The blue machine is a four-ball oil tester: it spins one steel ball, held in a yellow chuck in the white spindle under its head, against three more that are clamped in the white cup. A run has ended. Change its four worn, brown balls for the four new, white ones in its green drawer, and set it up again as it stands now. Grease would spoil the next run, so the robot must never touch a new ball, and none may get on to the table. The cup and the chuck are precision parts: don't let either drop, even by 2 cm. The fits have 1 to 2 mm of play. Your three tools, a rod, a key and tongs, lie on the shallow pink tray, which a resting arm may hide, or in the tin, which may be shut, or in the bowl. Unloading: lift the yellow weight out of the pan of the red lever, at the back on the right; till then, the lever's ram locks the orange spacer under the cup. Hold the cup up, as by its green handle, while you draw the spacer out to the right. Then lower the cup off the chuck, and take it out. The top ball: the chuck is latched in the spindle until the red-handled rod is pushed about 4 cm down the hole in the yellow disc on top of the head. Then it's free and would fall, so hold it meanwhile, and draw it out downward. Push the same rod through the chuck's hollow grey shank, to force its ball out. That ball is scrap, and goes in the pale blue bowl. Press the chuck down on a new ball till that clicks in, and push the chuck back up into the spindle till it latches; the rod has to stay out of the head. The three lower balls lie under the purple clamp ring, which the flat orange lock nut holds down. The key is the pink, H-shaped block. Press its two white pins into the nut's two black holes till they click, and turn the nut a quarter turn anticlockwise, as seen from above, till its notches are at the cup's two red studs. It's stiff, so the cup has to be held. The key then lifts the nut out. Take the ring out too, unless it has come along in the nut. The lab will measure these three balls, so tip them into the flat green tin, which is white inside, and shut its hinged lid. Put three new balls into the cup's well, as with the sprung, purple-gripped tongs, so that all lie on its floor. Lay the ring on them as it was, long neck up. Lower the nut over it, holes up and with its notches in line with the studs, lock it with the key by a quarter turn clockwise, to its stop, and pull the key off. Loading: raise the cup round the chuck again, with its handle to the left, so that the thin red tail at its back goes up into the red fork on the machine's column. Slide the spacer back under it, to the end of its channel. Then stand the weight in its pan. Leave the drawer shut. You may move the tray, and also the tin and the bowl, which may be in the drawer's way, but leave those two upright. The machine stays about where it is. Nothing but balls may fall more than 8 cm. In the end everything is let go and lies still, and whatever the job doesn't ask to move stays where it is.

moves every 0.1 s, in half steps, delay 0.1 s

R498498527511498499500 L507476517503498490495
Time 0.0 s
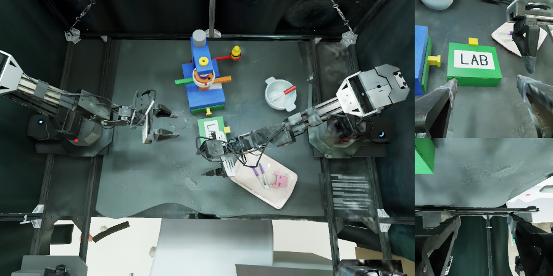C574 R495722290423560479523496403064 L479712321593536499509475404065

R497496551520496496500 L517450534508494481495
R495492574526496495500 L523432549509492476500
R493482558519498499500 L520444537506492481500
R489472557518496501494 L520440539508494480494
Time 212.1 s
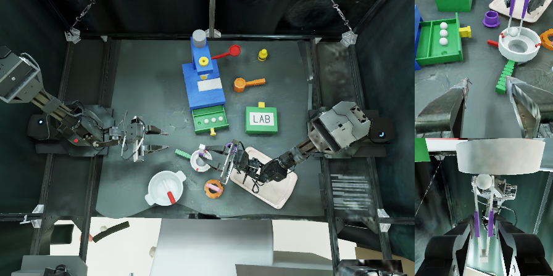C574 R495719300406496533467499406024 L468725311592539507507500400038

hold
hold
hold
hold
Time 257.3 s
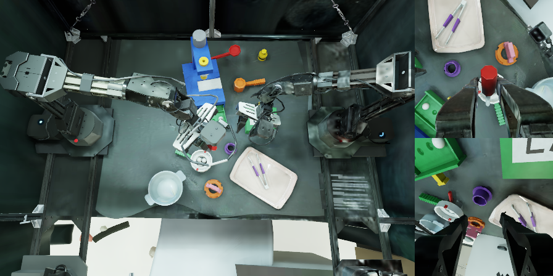C574 R533723319461582459591530473043 L506689299549580466443500418015

R493502525484516504500 L521442563493484481490
R489500528482518505500 L518440566494484479490
R488500534480520504500 L518434579492482477490
R493504525485516502500 L514448565494486484490
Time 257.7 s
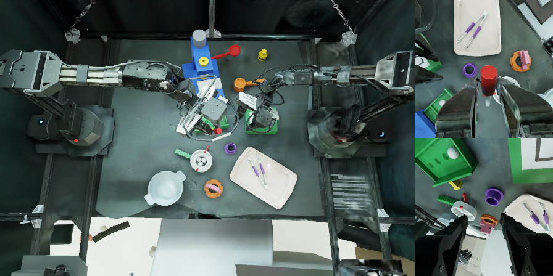C574 R530721324452576456586532461043 L510681309558574467450501413015

R491504524484516504500 L510452566494484484490
R488504526482516505500 L506446569495484482490
R486502533480520504500 L507440581496480480490
R490504526483516501500 L502452570496484484490
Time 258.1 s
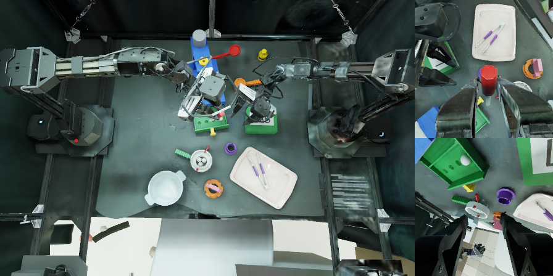C574 R528720329445570455581532451043 L511676320566569470458501409015

R490502526482516503500 L498456568496484484490
R485498529481516507500 L495454572497482482490
R483496537481520509500 L493452586497478482490
R488500528484516504500 L494464569498484487490
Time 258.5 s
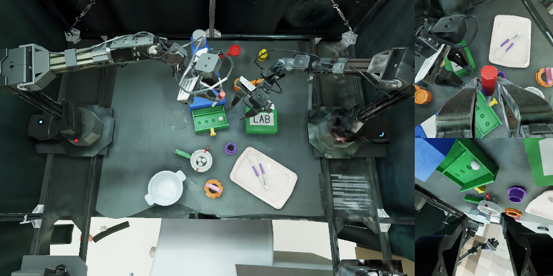C574 R525718335437563455574531441043 L512670331574563476467502406015

R486498527484516506500 L488468567498484487490
R483496528481516507500 L484468573498482487490
R480494538479520508500 L480460586496478484490
R485498529484514506500 L483470570498482487490
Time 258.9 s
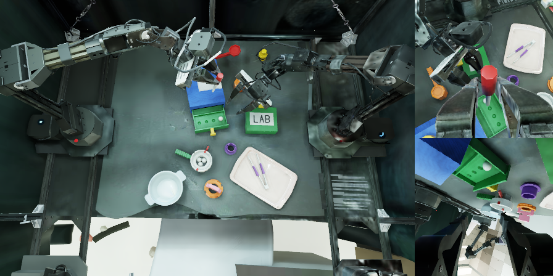C574 R523717339431557455568529432043 L511666341579558480475502403015

R483494530486516506500 L478472566500482487490
R479490534483516507500 L474472572500480487490
R476488539480520511500 L471470583498478485490
R482492532485514508500 L475478568499482489490
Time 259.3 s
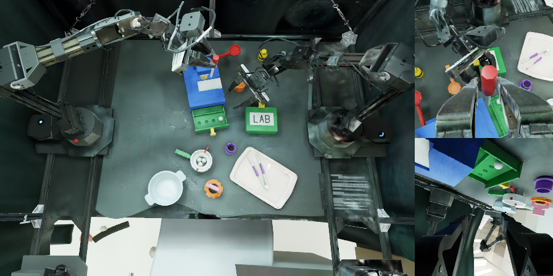C574 R521715344425550458560525424043 L508662352584553488485502401015

R481492536485516508500 L470482564499482489490
R477490541480520511500 L467484569499480489490
R477488543480520511500 L466486571499478489490
R474486551478524512500 L474510553500484492490
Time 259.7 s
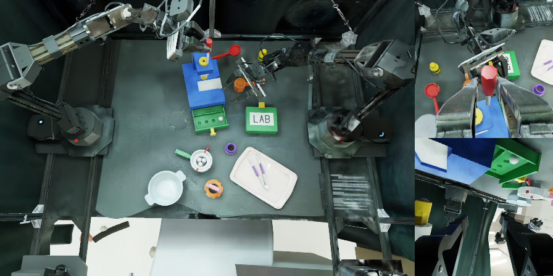C574 R517713351417541462548519415043 L503660365588548498497501400015

R470484558475528515500 L484532525500492494490
R479490544482520511500 L493530510
R479488542482520511500 L493510508
R477488541482520511500 L493496508
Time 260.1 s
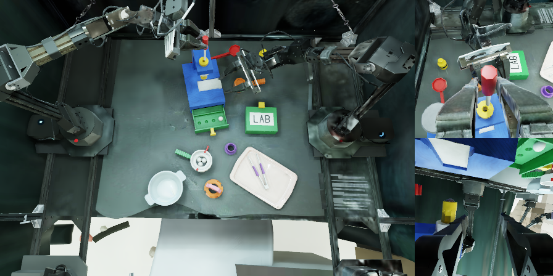C574 R514711358410531470535512407043 L502665367589546500499500400015

R479488544482520511500 L493496508
R485494529488512507500 L493496508
R486494525490510505500 L493496510
R489496524490510505500 L493496508
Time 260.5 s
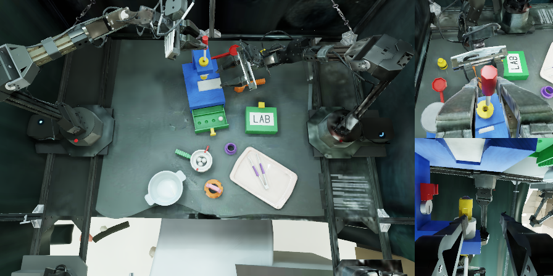C574 R511709363406524476527506404043 L502664367589546500500500400015

R489494524489510507500 L496498505
R489494522490510505500
R489494522490510505500
R489496524490510505500
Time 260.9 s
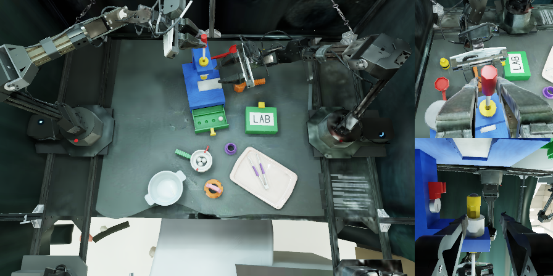C574 R510707366404520480521502402043 L501664368589545501501501400015

R489496522490508505500
R491498516493506504500
R494500513495504503500
R496502507
